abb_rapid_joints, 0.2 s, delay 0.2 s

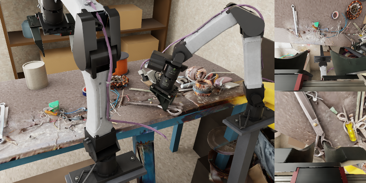R joints 53 103 62 -31 7 20, 217 -39 11, 28 16 -95, 52 -85 1, 34. L joints 11 85 111 -88 5 9, 274 354 306, 48 0 -88, 1 -100 0, 87. Camera -524 470 570, 78 -39 -48, -45 -89 0
T_ROB_R: MoveAbsJ [52.9,103.4,62.3,-31.4,7.4,20.4], vmax, fine, tool0;
T_ROB_R: g_MoveTo 33.6;
T_ROB_L: MoveAbsJ [11.1,85.0,111.2,-87.5,5.4,9.3], vmax, fine, tool0;
T_ROB_L: g_MoveTo 87.0;

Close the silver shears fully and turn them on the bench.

T_ROB_R: MoveAbsJ [52.9,99.0,61.9,-31.0,7.4,20.6], vmax, fine, tool0;
T_ROB_R: g_MoveTo 0.0;
